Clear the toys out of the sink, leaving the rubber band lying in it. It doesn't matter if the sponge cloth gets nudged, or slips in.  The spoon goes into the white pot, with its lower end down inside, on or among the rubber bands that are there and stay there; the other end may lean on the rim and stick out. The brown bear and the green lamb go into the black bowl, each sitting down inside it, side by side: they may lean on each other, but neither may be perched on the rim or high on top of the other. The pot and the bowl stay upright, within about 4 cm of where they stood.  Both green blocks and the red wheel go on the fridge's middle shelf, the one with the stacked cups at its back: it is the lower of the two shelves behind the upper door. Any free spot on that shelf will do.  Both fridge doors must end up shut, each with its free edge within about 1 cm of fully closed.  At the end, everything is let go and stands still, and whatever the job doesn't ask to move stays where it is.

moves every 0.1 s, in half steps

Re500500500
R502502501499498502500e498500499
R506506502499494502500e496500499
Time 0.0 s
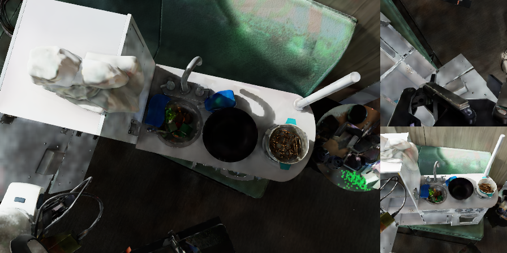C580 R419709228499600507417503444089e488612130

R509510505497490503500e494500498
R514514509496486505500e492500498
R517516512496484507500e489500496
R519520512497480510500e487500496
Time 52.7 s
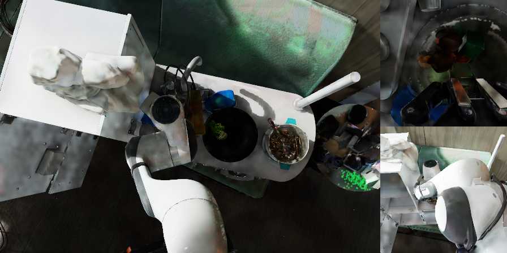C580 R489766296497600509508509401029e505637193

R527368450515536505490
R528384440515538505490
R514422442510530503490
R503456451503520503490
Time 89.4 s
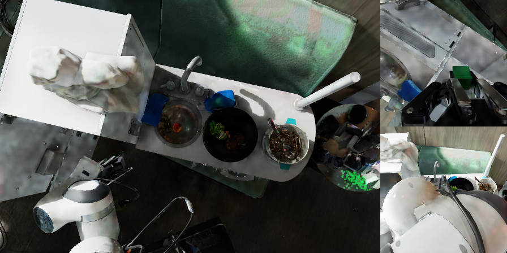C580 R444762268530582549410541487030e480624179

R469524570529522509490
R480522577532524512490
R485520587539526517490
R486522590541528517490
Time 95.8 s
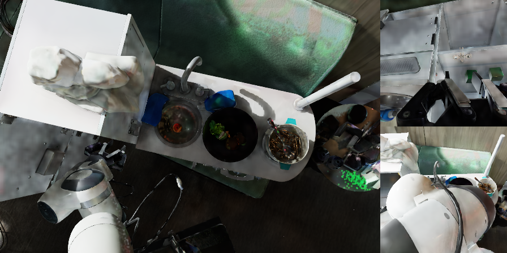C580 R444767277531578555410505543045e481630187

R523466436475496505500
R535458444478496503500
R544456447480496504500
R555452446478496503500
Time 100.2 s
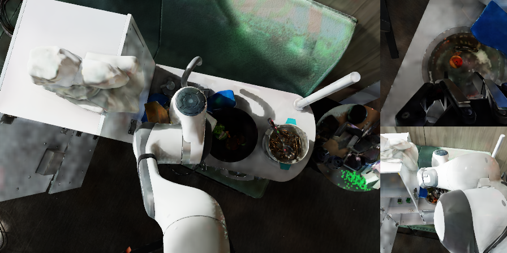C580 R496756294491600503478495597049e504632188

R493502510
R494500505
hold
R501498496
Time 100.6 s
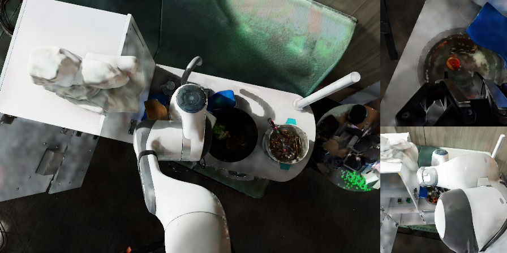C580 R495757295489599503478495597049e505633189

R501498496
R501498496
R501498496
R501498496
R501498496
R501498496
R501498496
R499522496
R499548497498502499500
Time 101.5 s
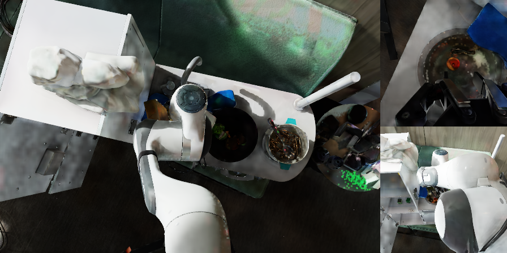C580 R495757295489599502477495597049e505634190

R497576497
R497598503498502499500
R497594510
R498582514
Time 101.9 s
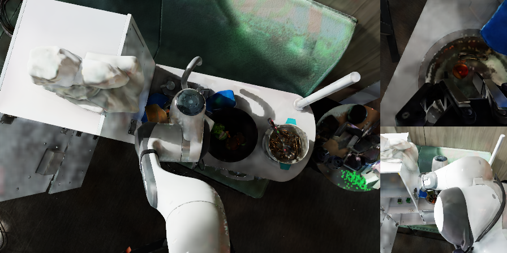C580 R494768292488599499477498597049e505638194

R499566516
R502554521
R503536522
R506524521
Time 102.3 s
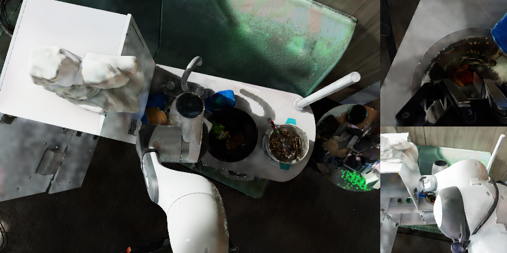C580 R493775292488599499477498597049e505641197

R507516519
R507512519
R507512519
R507512519
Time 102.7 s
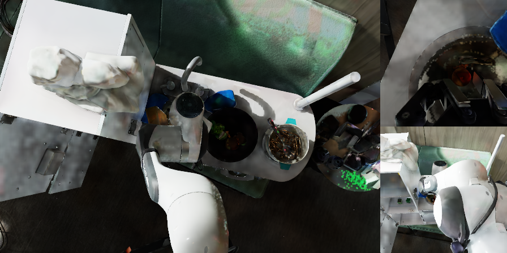C580 R493775293488599500476498597049e505641197

R506512514503502497460
R503510509501502498460
R503506505500502500460
R501504503500502500464
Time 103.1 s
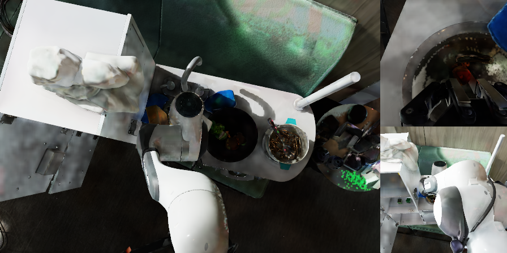C580 R494776295489599501477497597032e505642198

R500502500500502500468
R501502498500500500468
R501502498500500500468
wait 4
R503474499
R507444498
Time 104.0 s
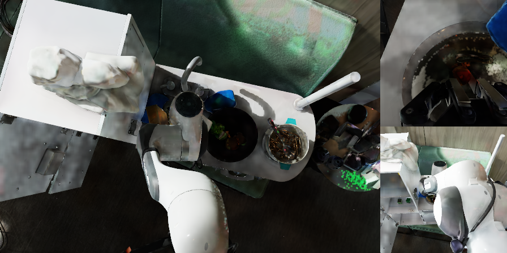C580 R494776295489599501477497597032e505642198

R507406492509494499490
R509372480515490499490
R502366461526482498490
R495374442534476498490
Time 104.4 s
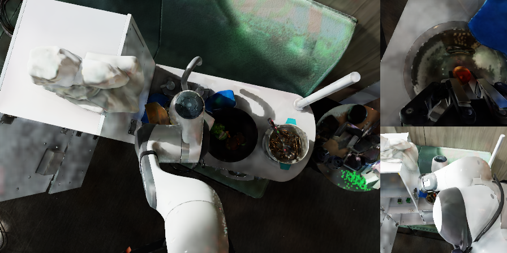C580 R495763298491599510474488596032e504636192

R493400431532476498490
R494424427528478496490
R497448436518484497490
R499466451509490499490
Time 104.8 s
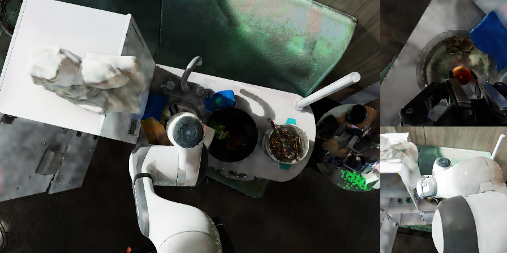C580 R494754293491597523466475591032e502627182

R499476462504494499490
R500480475
R498482479
R498480480
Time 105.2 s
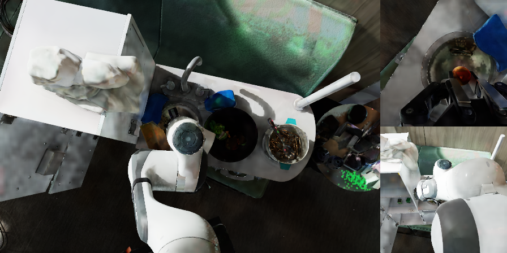C580 R494754291491597524465474590032e502626180

R499482483
R500484485
R499492491
R499498496
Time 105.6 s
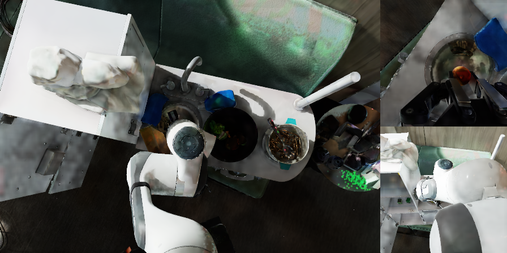C580 R494751289490596525464474589032e501624177

hold
R499504502
R499504504
R499504504
R499504504
R499504504
R499504504
R499504504
R499504504
R495500490498492493490
R491496474498484487490
R484490453497472476490
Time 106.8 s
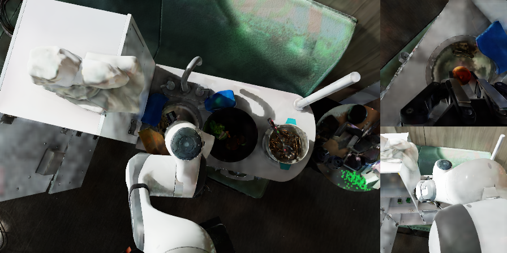C580 R493752288491597524459475588032e500623176

R480486431496464467490
R481476414498460461490
R485470407498460460490
R489466404499460458490
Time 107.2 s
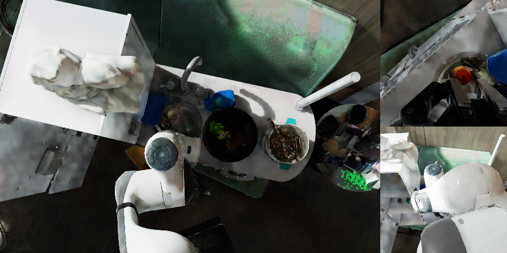C580 R488751279502598522438484577032e495620171

R491466403499462458490
R489468404499462458490
R485468407501464458490
R475472412503464457490
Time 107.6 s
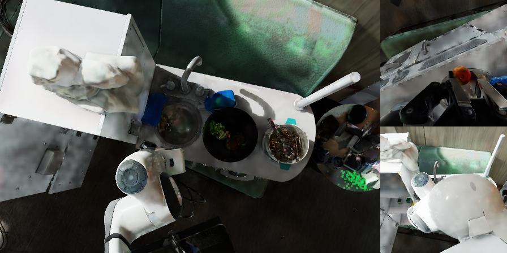C580 R485750269513597522422496563032e490616164

R467476418505464458490
R448488433508466463490
R435498448511468466490
R440502464511476472490
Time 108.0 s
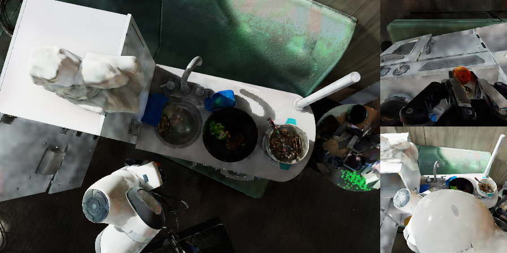C580 R475750259526592529411512544032e486614157

R437512486512484481490
R436518509514492490490
R429526524514494494490
R441526527511498497490
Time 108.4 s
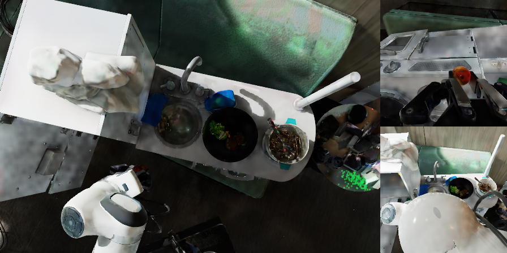C580 R466752257529589536409515538032e484615159

R435532538511500499490
R431536545512500502490
R421540550514500502490
R434534544512500502490
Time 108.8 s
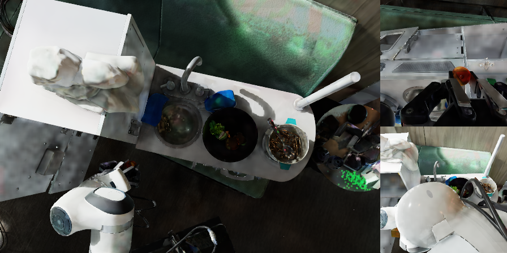C580 R456757261528587540408513537032e485618168

R434536550514500502490
R432536556516500501490
R426540562520500502490
R439534554516500503490
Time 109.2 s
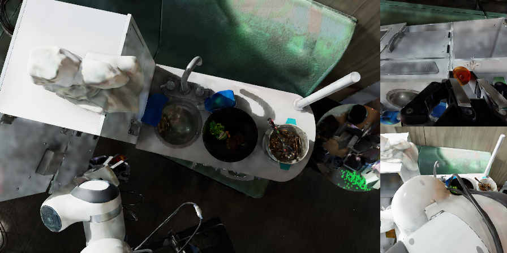C580 R447762267527585546407510537032e484623177

R442536563520498504490
R445536573522498503490
R444538583527498502490
R453534569523498501490
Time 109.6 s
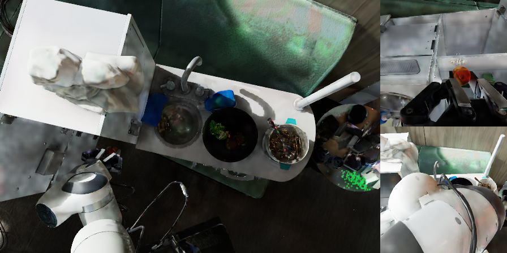C580 R439766275525581553407506535032e482629186

R453536575525498502490
R454534584528496503490
R454534592530496503490
R461530576526498504490
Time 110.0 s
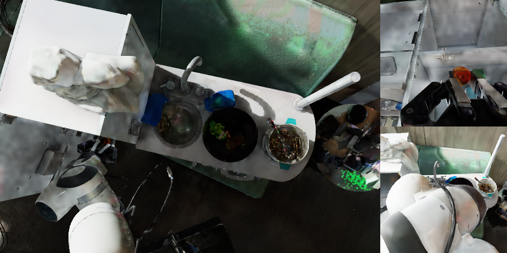C580 R434771284524574563406501534032e480636194

R467532571522498503490
R472530567520498502490
R477522558518498502490
R484524551514498502490
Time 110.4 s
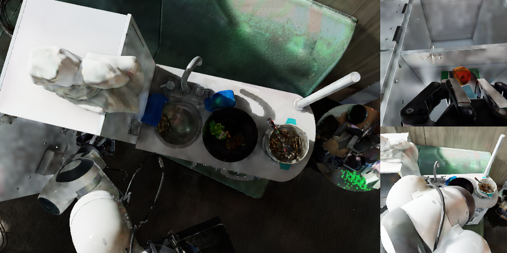C580 R431775292523570568406499533032e478642199

R490522545510498501490
R494520540508498502490
R494514532508500502490
R495512528508500502490
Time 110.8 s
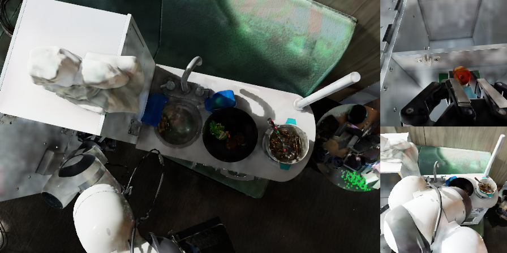C580 R431778295522569569406498533032e478646202

R494512525508498502490
R496512526508498501490
R496512526506498500490
R496514526506500502490
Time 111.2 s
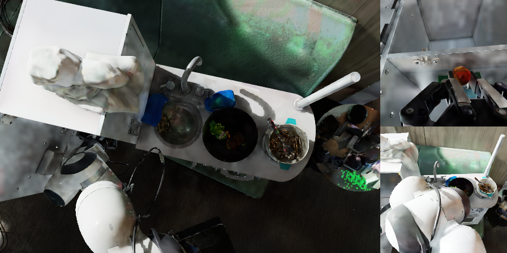C580 R431780297523569569406498533032e478648203

R495510522506498502490
R494506519506498500490
R493502515506498500490
R492500512506498500490
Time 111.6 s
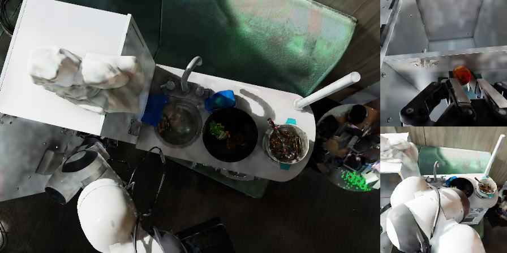C580 R431781299523569569406498533032e477650204

R492498512506498500490
R493498510506498500515
R495498509506498502515
R496500505504500501515
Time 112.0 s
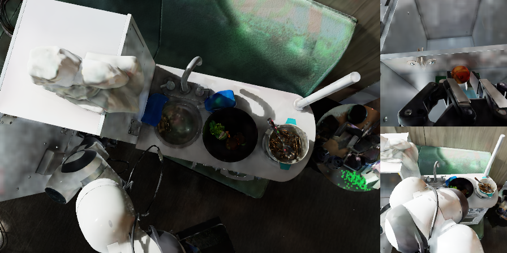C580 R431781300522568570405497532043e477650204

R499500504502500501508
hold
hold
hold
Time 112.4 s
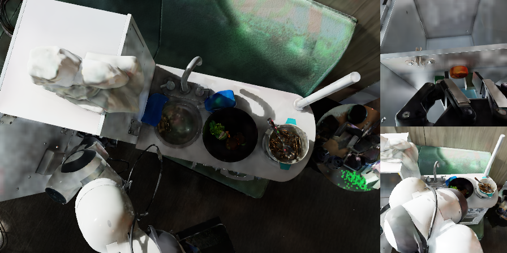C580 R430781300522567571405497532047e476650204

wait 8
R494478473
R487456448501498498500
R477448419500492487500
R477444400501488477500
R481446395501486471500
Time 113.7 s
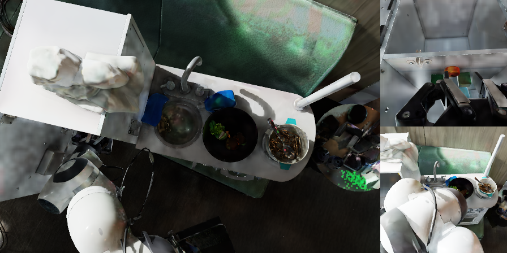C580 R425778292521566572404500528047e474646201

R482456393499482464500
R482462393498480460500
R486468405498482461500
R481478408498482461500
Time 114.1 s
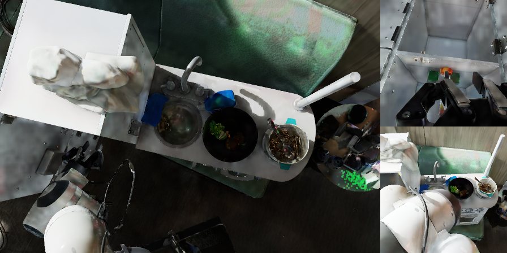C580 R420775279524562575403515519047e468642196

R477484409498480460500
R476488417498482461500
R470496417498482461500
R465502418498480460500
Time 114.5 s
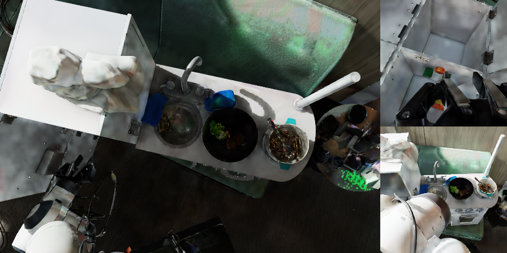C580 R414775268527557578406531510047e462641193

R467508426497482463500
R464516423496482461500
R461522425494482458500
R464522430496484461500
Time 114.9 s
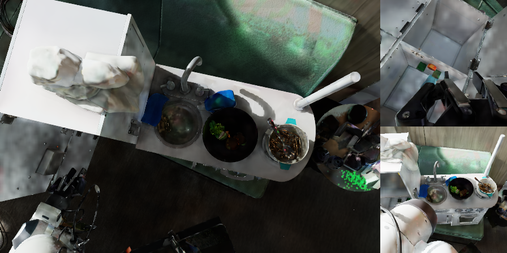C580 R407777257527551581412547500047e455644191

R458524428496482461500
R454526429494482458500
R457524436495484463500
R454524435496484461500
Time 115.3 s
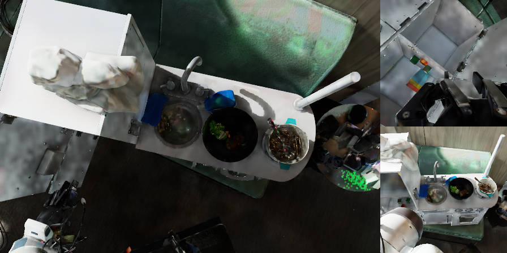C580 R400780247527546584421561492047e447648189

R452526432496484459500
R455524437496486461500
R450526434496486459500
R447528435494484458500
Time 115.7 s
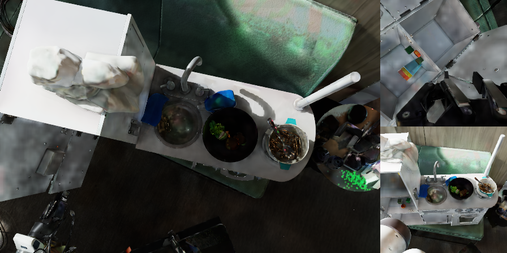C580 R392784237526542587433573485047e438654187

R451526442496486461500
R446526447496486459500
R437526453496484455500
R448522465496488461500
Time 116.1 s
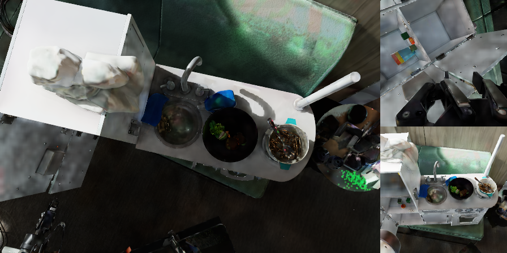C580 R384786230523538590447582479047e431660184

R438522478496486459493
R431522493497484457493
R441516502498488461495
R432516516499486462494
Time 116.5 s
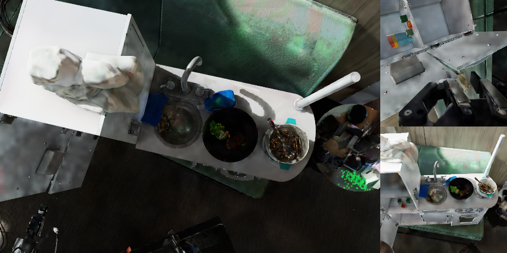C580 R373789227521534592465590474039e425668180

R424514526500484460494
R423514530499484462495
R437512551498486466500
R457512564498490472500
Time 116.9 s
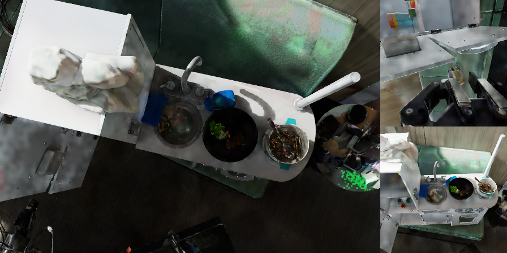C580 R364790231519531593480594473033e422673178

R469512572497492476500
R477514566496492480500
R487514555494494486500
R495514542495496490500
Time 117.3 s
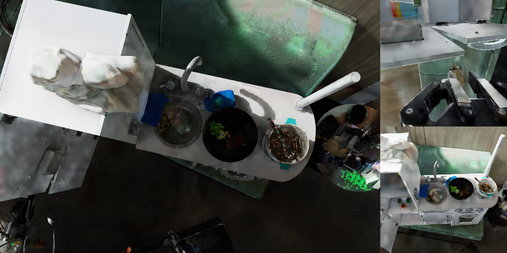C580 R361790241518527594489596474033e421677179

R499512535494498494500
R501512530494498494500
R500510525493498496500
R501510523493498496500
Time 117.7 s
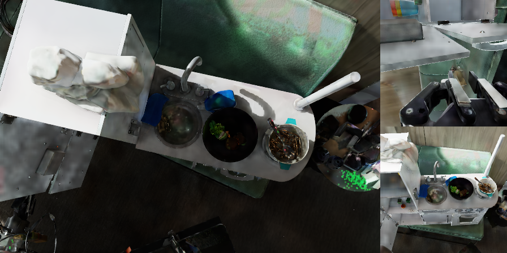C580 R361790245518527595489596475033e422678180

R502510521493498496500
R502510521493498496500
R501510517494498494500
R500510513492498493500
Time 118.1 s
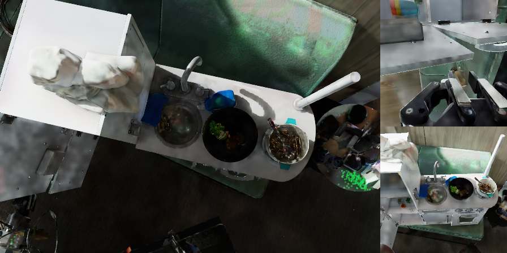C580 R362790248518527595490596475033e422678181

R498510508491498495500
R496510505493498496500
R498510506493498496500
R499508504493498496500
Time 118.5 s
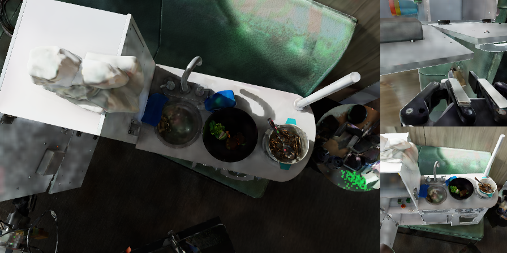C580 R362791248518527594490596474033e423678181

R499508504495498496500
R499504504
hold
hold
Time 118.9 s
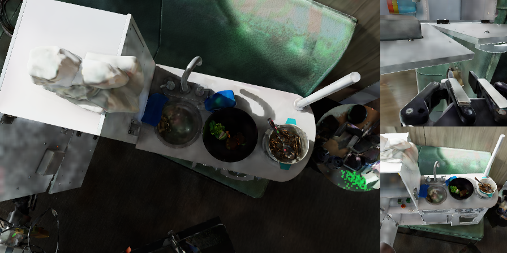C580 R362792249518529594492596472033e423678182

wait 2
R528502490499502502500
R558502483501504503500
R569502482
R588494475503510509500
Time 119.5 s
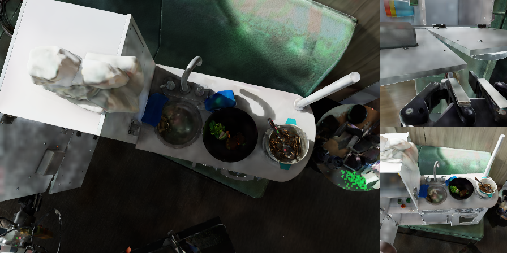C580 R366795248519530593492595471033e424677183

R600482471506514514500
R610472466508518519500
R596468468507518517500
R602466470509520518500
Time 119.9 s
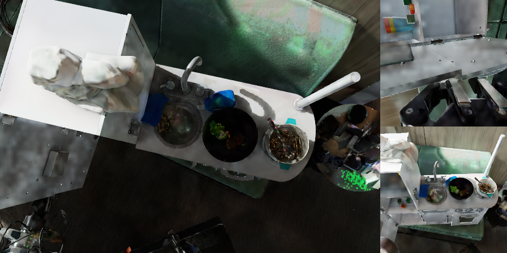C580 R377796245522530593484595473033e426674184

R609466474510524520500
R622468474512526521500
R606470477509522518500
R609468487509522518500
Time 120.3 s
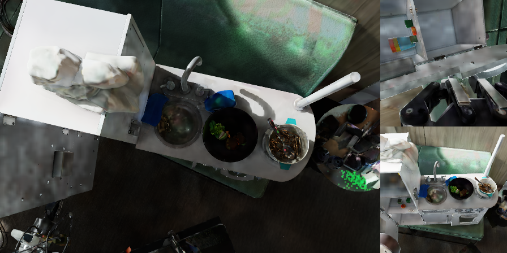C580 R387795242527530592475594477033e427671185

R615468495510526520500
R627466503512528523500
R613468507511524518500
R617466521512526516500
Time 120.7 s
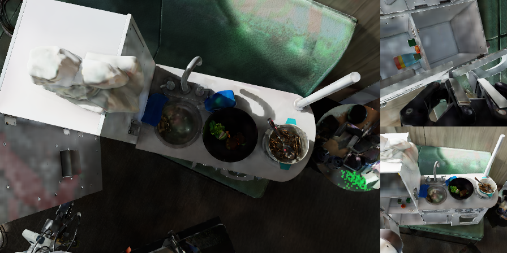C580 R400795240533531589464592481033e431666187

R620466532511528518500
R625464542512530521500
R608466543513524519500
R607466553513524519500
